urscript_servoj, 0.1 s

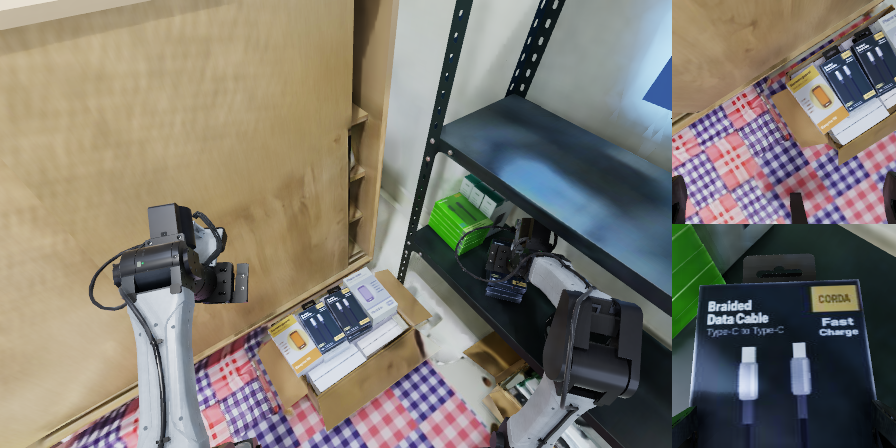R joints -17 103 68 -17 3 3, 440 -398 484, 57 -23 -79, -37 -93 1, 83. L joints 12 77 98 -85 6 11, 272 291 688, 44 -1 -90, 0 -100 1, 98. Camera -90 72 1264, 66 -1 -75, -4 -100 -2
servoj([-0.3024, 1.7942, 1.1911, -0.3038, 0.0529, 0.0517]) # right
rq_move(41) # right
servoj([0.2131, 1.3501, 1.7086, -1.4830, 0.1016, 0.1937]) # left
rq_move(0) # left

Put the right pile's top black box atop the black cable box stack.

servoj([-0.3234, 1.8248, 1.2055, -0.2811, 0.0373, 0.0406]) # right
rq_move(146) # right
